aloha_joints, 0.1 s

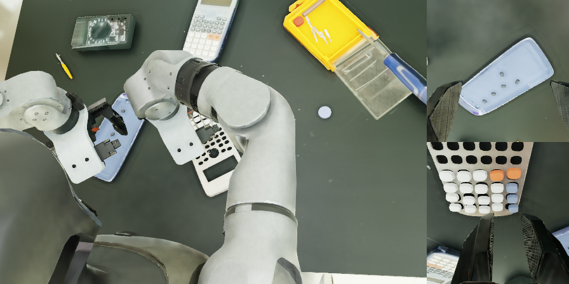R joints -91 -13 81 32 -42 -49 53, 288 45 29, 19 10 -98, -48 88 0, 22. L joints -96 81 -94 -26 -2 -7 -73, 214 152 90, -1 0 -100, -50 87 1, 79. Camera 10 -214 702, 32 27 -91, 9 -96 -25
[-1.684, 1.406, -1.637, -0.458, -0.032, -0.120, -1.281, 0.97, -1.581, -0.233, 1.409, 0.567, -0.725, -0.853, 0.930, 0.27]

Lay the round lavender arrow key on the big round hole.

[-1.684, 1.406, -1.637, -0.458, -0.032, -0.120, -1.281, 0.97, -1.581, -0.401, 1.397, 0.475, -0.681, -0.946, 0.926, 0.38]
